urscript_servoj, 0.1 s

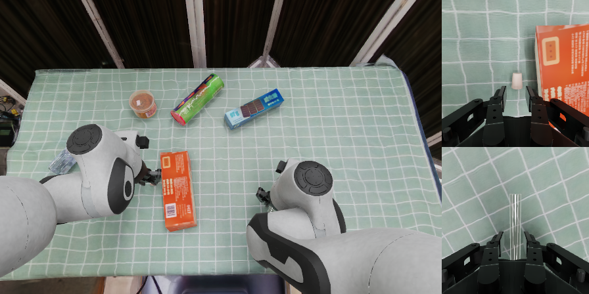R joints 19 2 -6 -162 2 164 -12, 361 -168 49, 0 1 -100, -37 -93 -1, 30. L joints 20 9 -23 -152 -12 160 -38, 423 209 50, 0 -13 -99, 2 -99 13, 29. Camera 233 2 844, 36 -1 -93, 2 -100 2
servoj([0.3384, 0.0335, -0.1041, -2.8207, 0.0361, 2.8576, -0.2084]) # right
rq_move(165) # right
servoj([0.3464, 0.1561, -0.4010, -2.6454, -0.2168, 2.7890, -0.6558]) # left
rq_move(167) # left

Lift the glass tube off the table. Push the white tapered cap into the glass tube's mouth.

servoj([0.3411, 0.1083, -0.0944, -2.8233, 0.0727, 2.9295, -0.2342]) # right
rq_move(166) # right
servoj([0.4051, 0.2284, -0.4512, -2.6430, -0.3217, 2.8395, -0.5104]) # left
rq_move(166) # left
